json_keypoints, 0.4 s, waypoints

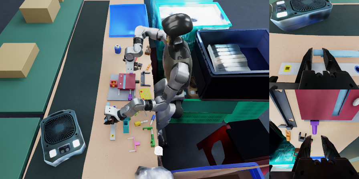R 242 -147 67, -2 -25 -97, 100 -7 0, 25. L 402 246 41, 79 -1 -61, -3 -100 -1, 25. Camera 260 737 948, -3 -61 -79, -100 5 0
{"right": {"points": [244.5, -116.3, 182.7, 219.6, -145.3, 66.7, 264.9, -148.4, 66.7]}, "left": {"points": [306.6, 247.9, 114.5, 401.2, 223.8, 41.1, 402.4, 268.9, 41.8]}}

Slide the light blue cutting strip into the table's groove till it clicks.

{"right": {"points": [244.6, -116.1, 182.8, 219.3, -145.1, 66.8, 265.6, -148.2, 66.8]}, "left": {"points": [305.4, 249.0, 117.4, 400.7, 236.4, 45.0, 401.3, 256.4, 45.0]}}
